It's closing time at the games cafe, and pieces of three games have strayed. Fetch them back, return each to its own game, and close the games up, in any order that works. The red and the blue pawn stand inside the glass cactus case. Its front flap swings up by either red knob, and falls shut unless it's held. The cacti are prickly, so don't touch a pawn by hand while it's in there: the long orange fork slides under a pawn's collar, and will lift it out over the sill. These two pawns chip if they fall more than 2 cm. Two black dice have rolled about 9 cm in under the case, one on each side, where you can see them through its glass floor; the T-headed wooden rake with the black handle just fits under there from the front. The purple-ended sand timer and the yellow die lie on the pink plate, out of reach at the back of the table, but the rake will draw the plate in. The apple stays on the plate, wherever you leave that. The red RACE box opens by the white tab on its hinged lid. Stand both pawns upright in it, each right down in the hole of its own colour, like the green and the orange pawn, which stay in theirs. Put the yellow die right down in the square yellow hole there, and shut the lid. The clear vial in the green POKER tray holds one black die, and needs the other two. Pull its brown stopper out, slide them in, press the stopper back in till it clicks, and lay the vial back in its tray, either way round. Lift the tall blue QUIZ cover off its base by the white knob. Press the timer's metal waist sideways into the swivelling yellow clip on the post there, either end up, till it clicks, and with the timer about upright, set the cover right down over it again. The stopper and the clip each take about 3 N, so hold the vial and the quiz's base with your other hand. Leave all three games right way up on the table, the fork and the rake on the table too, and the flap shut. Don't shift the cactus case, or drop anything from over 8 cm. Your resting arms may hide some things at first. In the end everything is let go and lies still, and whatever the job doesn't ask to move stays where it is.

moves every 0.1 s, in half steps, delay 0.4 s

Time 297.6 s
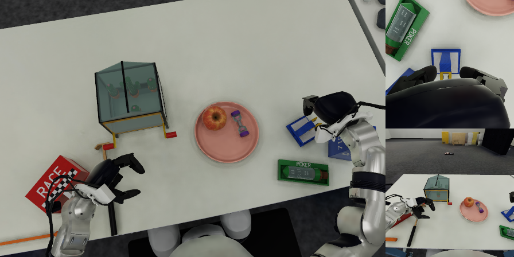C574 R581660302494600500450497587036e581629238 L465659262581558489514499599039e432639200

R506520495
R506524495
R505522496
R505516496
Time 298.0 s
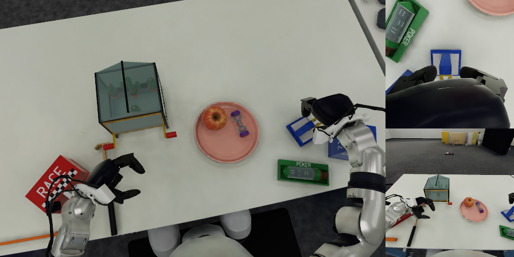C574 R581662302494600500450497587036e581630238 L465659262581558489514499599039e432639200

R505510496
R504508495
R504508495
R504506495
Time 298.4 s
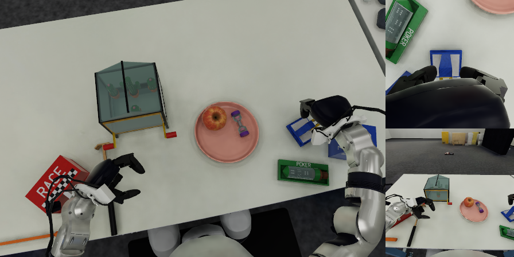C574 R581665302494600500450497587036e581630238 L465659262581558489514499599039e432639200

R505504496
R502504497
R504504498
R504502498
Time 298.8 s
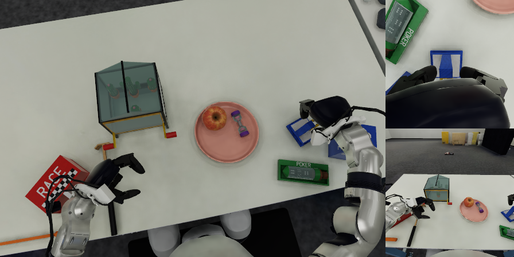C574 R581665302494600500450497587036e580631238 L465659262581558489514499599039e432639200

hold
hold
hold
hold
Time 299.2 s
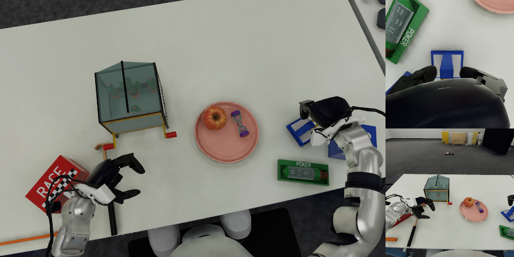C574 R581666302495600499450498587036e580631238 L465659262581558489514499599039e432639200

R500500500500500500462
R500500500500500500462
R500500500500500500476
R500500500500500500485
R500500500500500500485
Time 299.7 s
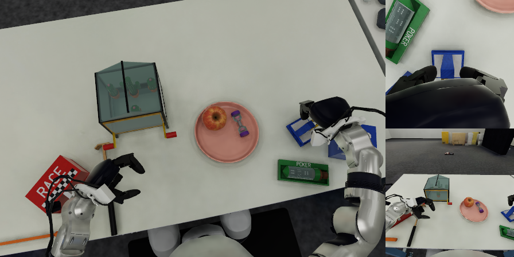C574 R582666302495600499450499587031e580631238 L465659262581558489514499599039e432639200

R500500500500500500485
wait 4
R500478500
R498456499
R480450497
R461454499505498504490
R452462497505498504490
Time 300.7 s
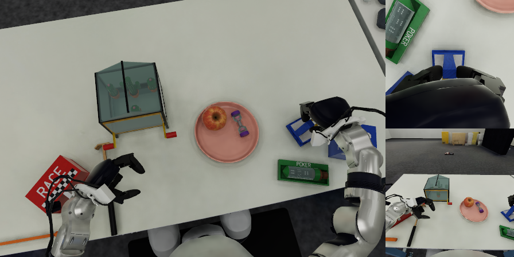C574 R582666301495600498450499587019e581630238 L465659262581558489514499599039e432639200

R451466496
R449468495
R445470494
R443472493503498502490
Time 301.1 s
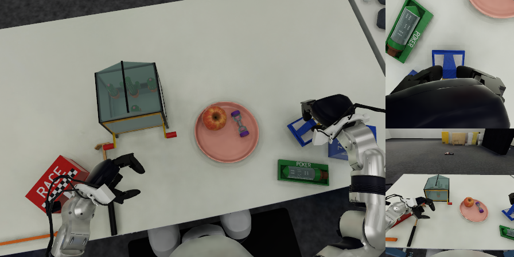C574 R579660300496600497450501587019e583629236 L465659262581558489514499599039e432639200

R444474491
R447476491
R446478490
R444478491504498501490
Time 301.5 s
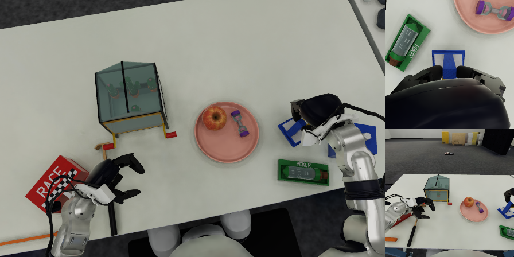C574 R570656299496600497449500586019e584629234 L465659262581558489514499599039e432639200

R442478492
R434478489
R425482484504496501490
R426482483
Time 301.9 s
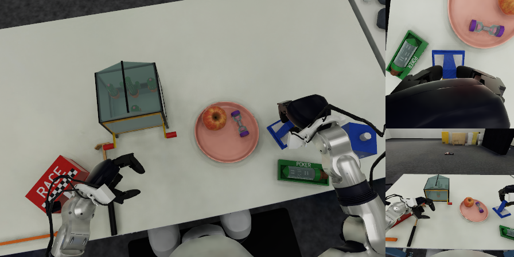C574 R561653296495600497449500586019e583629234 L465659262581558489514499599039e432639200

R427486481504496501490
R424488481
R427492481504496501490
R427492481504496501490
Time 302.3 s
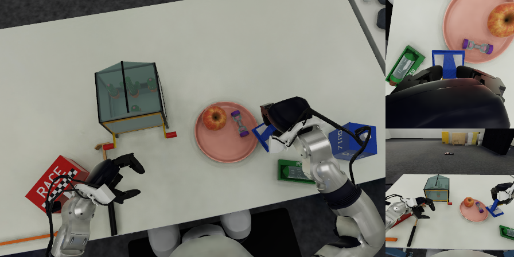C574 R549651293495600497446500584019e581631237 L465659262581558489514499599039e432639200

R427492478504496501490
R428492479504496501490
R428494479504496501490
R425494480504496501490
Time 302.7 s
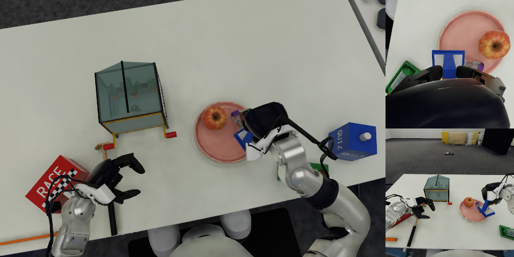C574 R536650290495600497444500583019e576633242 L465659262581558489514499599039e432639200

R427494481504494501490
R428498479506496502490
R427502478504496501490
R433504480
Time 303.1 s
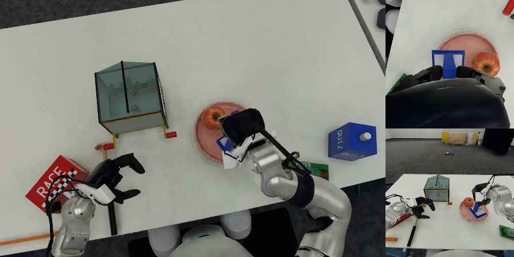C574 R523650285495600496441500581019e568634248 L465659262581558489514499599039e432639200

R434510481
R434520479506500502490
R441518482506498502490e444522501
R446522482506500502490e446526495
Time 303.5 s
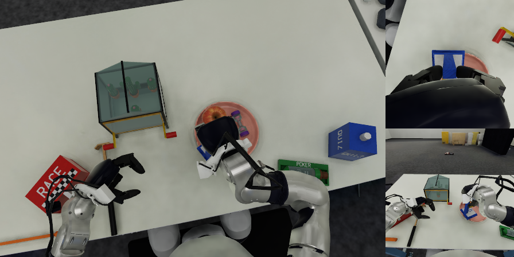C574 R509650281495600495438501578019e558635253 L465659262581558489514499599039e432639200

R446524482506500502490
R449526482
R470516490
R476514492505500504490
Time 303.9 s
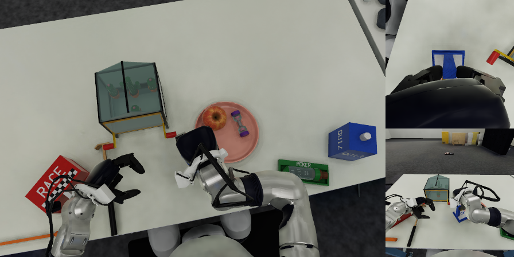C574 R499655276496600495437501578019e548637254 L465659262581558489514499599039e432639200

R474514491505498504490
R471514489505496504490
R474510491505498504490
R478508493505498504490
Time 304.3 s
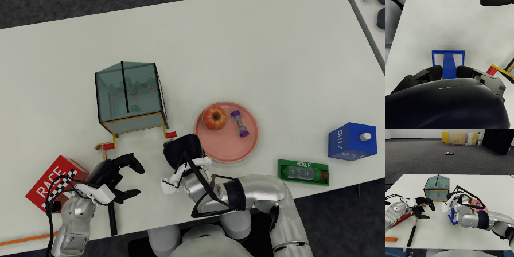C574 R492660274496600495437501578019e541640253 L465659262581558489514499599039e432639200

R482504494505498504490
R486504495505498504490
R488506496505498504490
R490508497505498504490
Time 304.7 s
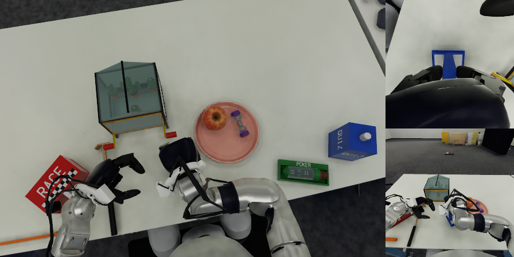C574 R489663272496600495437501578019e539642252 L465659262581558489514499599039e432639200

R490508497505498504490
R488502496505496504490
R489500494
R490500493
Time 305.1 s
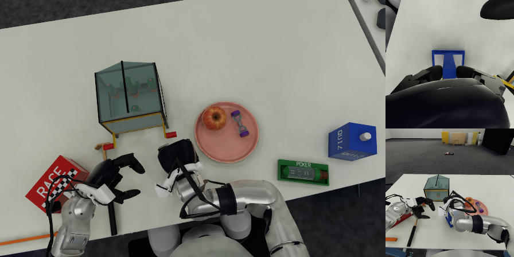C574 R489665272496600496437501578019e538644251 L465659262581558489514499599039e432639200

R490498493
R490498493
R490498493
R495498494
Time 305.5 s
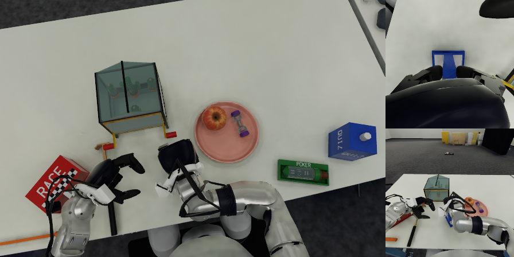C574 R488666273495600497438499578019e538645250 L465659262581558489514499599039e432639200

R495498496
R497498498
hold
hold
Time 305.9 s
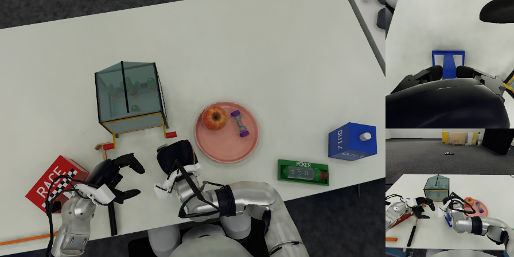C574 R487666272495600498437499577019e537645250 L465659262581558489514499599039e432639200

hold
R500500500500500500529
R500500500499500502529
R500498500499500502522
R500498500500500500515
R502470501501498498510
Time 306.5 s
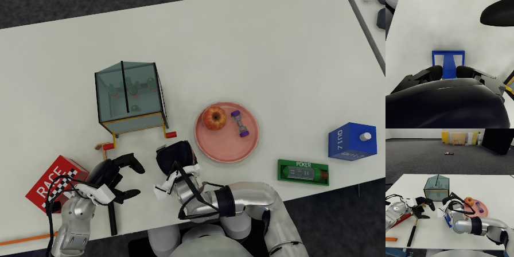C574 R487666272495600498436499577019e537645250 L465659262581558489514499599039e432639200

R503440502503496500508
R502436501503496500506
R526460509508486496506
R544478518515474493505
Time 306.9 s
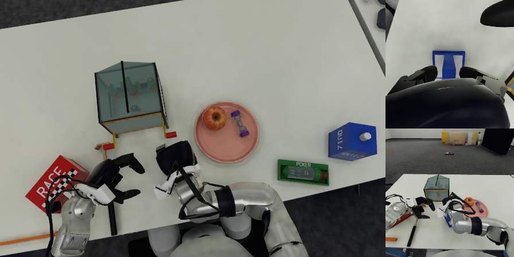C574 R487666272495600497436499577035e537644250 L465659262581558489514499599039e432639200

R556488522517464490505
R553492516517458490505
R551494515520456490505 L508504503502486494500
R549494514519456491505 L516508505503472490500
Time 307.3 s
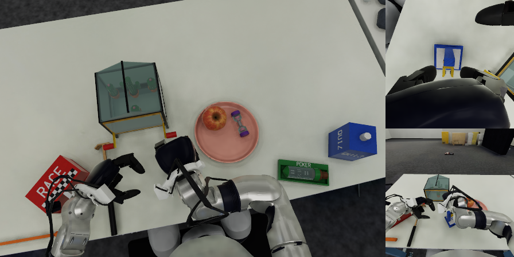C574 R490657273497600502432497573037e540639253 L465659262581558489514499599039e432639200

R548492513519456491505 L522510507503464485500
R548492516519458491505 L524508508503464485500
R548494516517458490500 L524508508505462486500
R550496517517458490500 L524510508504462488500
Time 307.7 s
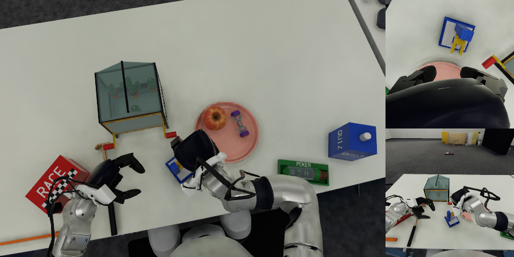C574 R501656278503599513417495556037e557638252 L466660262582557493509499600039e433640199

R551502518516458492500 L522510507502462487500
R551506518516458492500 L524512505502462487500
R548512516514460491500 L523514502502462487500
R547516517514462491500 L523514502502464487500
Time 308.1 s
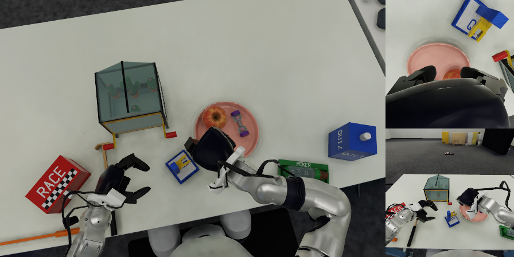C574 R512656281505596528404496529038e571633246 L471661264586548517483496598039e436647197

R546526519517462490500 L525514503501464488500
R549534518517462490500 L528516503501464488500
R544540518517466490500 L527518500501468488500
R541540515514472491500 L523516499502470491500
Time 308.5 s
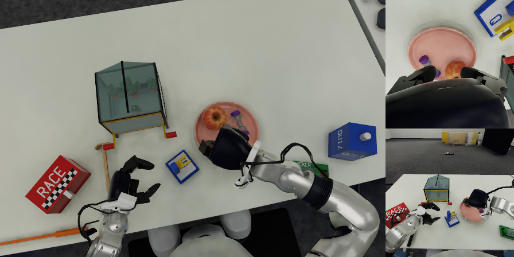C574 R520657284502593538400500507038e578628242 L474663265584540536463496593039e442654197

R532532514510478493500 L520510500500478493500
R523526509508484496500 L517506497500490497500
R518524509505488496500 L512506494
R517520507504492498500 L512504494
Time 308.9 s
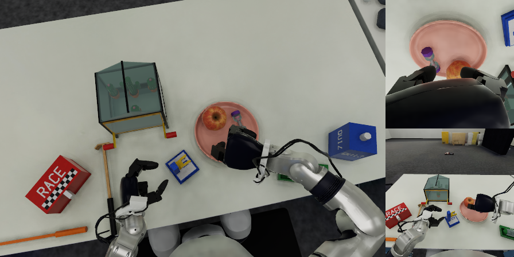C574 R526663286497588548402506483038e580627240 L478665267577532555442498582039e451662197

R514516508503494500500 L512502494
R512514507503496500500 L512502494
R512512507504496501500 L512502494
R512512507504496501500 L508502496
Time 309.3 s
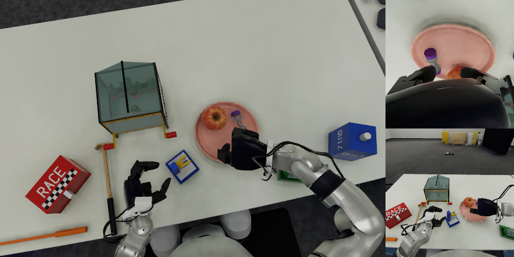C574 R530669287494585552405511471038e579628240 L479665267573531561436499577039e455664197

R511510508 L506500499
R510504507
R508500506 Le492496501
R506498505 Le492496501
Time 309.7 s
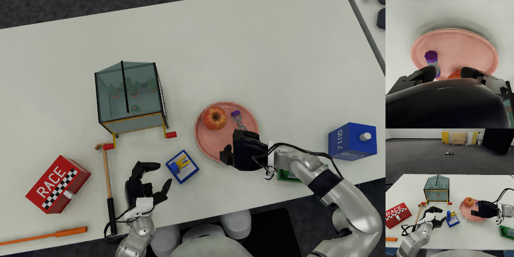C574 R531672288492584554407513466038e579629240 L479666267573531561436499577039e456664197

R506498505
R506496505
R505496506
R504496505
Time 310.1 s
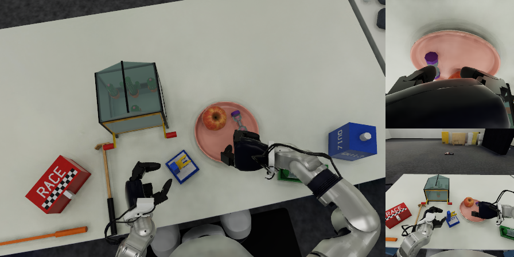C574 R532673288492584554408514464038e579630241 L480666267573531561436499577039e455664197

R503496502
hold
hold
hold
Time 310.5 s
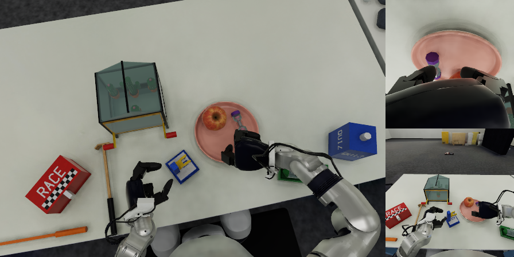C574 R532673288492584554407514465038e579630240 L480666267573531560437499577039e455664197

hold
hold
R503502512 L510506507
R508506526 L520510517
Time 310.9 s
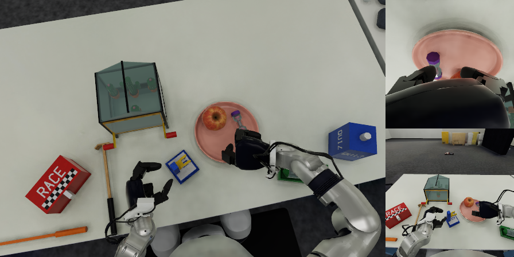C574 R532673289492584554407513466038e579630241 L480666267573531560437499577039e455664198

R511508536 L526512522
R516510536501498496500 L523512519
R517510535 L523510517
R517512535 L524510518
R517512535 L516506512
R518512536 L506504505
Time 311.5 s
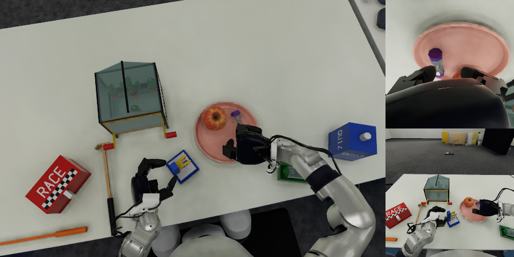C574 R533673293491583554407511466038e576630243 L483667270574531560437500578039e457665200

R517514527
R515518521
R513518517
R509516519
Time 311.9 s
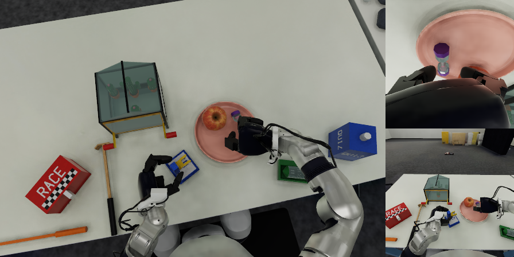C574 R535674299490583555407512466038e572631246 L487669272574531560437500578039e459665203

R508520513
R507522508
R505522504
R506518499
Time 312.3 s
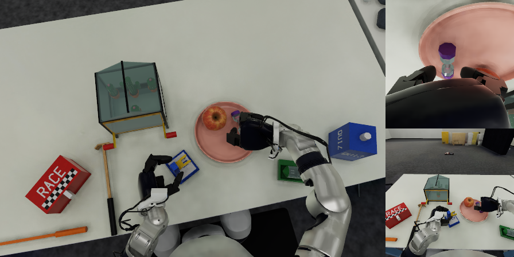C574 R537677303490584554407511466038e568633249 L487669272574531560437500577039e459665203

R506518499
R504518498
R504522498
R504522498
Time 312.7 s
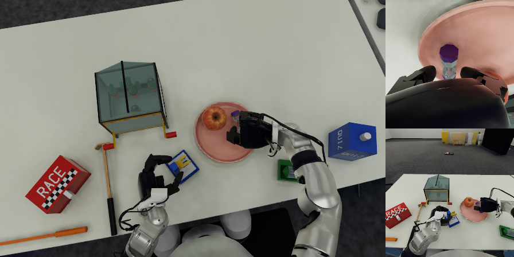C574 R537680304490583555407511466038e564634250 L487669272573531560437499577039e459665203

R501516498
R504512498
R504508498498498496500
R502508497496498495500
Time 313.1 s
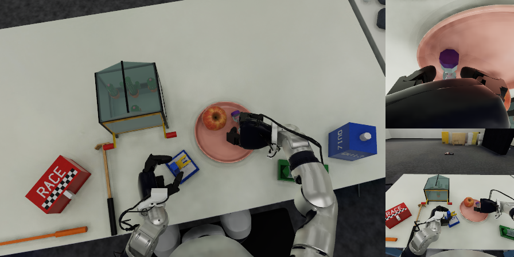C574 R537682304490583555407511466038e563636250 L487669272573531560437499577039e459665203

R502506497498498493500
R501504498499498494500
hold
hold
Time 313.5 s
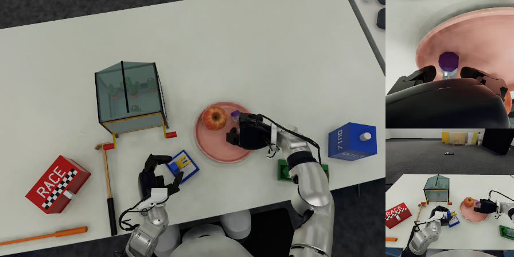C574 R537684304490583555406511467038e562637251 L487669272573531560437499577039e459665203

hold
hold
hold
hold
